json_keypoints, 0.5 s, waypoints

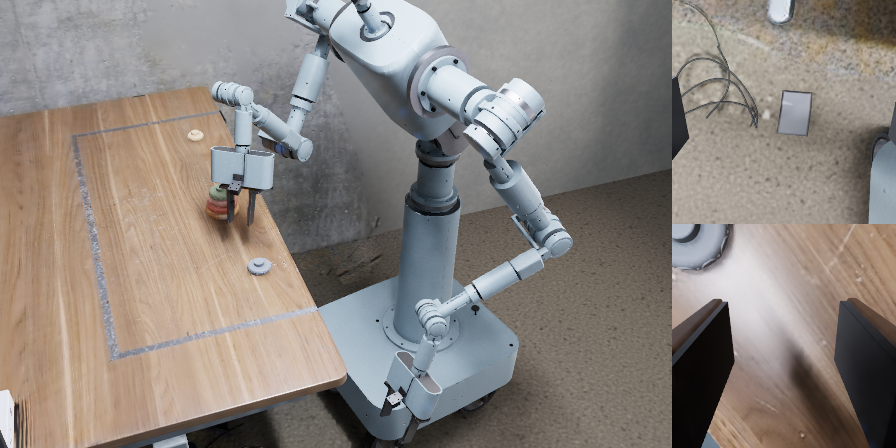R 534 -59 94, 21 21 -96, 70 -71 -1, 45. L 352 408 -324, 32 1 -95, -1 -100 -1, 88. Base. Camera 1063 1323 1154, -41 -69 -59, -86 50 0
{"right": {"points": [509.4, -84.0, 208.3, 511.6, -35.5, 94.0, 556.8, -81.6, 93.5]}, "left": {"points": [313.9, 407.4, -210.2, 351.2, 354.6, -324.8, 352.7, 462.2, -323.3]}, "base": [0.0, 0.0, 0.000]}

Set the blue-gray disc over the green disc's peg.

{"right": {"points": [512.8, 12.5, 183.4, 513.4, 66.4, 70.7, 566.0, 20.5, 70.7]}, "left": {"points": [313.8, 407.3, -210.3, 351.2, 354.6, -324.8, 352.6, 462.2, -323.3]}}
